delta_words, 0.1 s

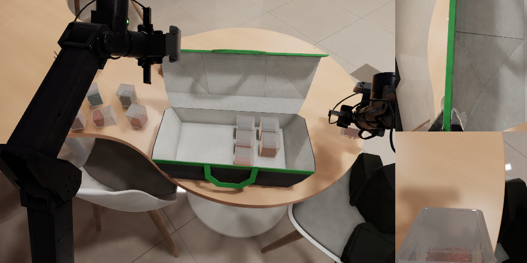R 423 629 454, 17 86 48, 94 0 -33, 47. L -94 437 565, 56 59 57, -7 73 -68, 5. Camera 704, -3 82 57, 100 4 0

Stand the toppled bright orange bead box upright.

R up 17 away 10 tipaway 18 ccw 1 tipright 7 close 11 L right 0 tipaway 0 close 5
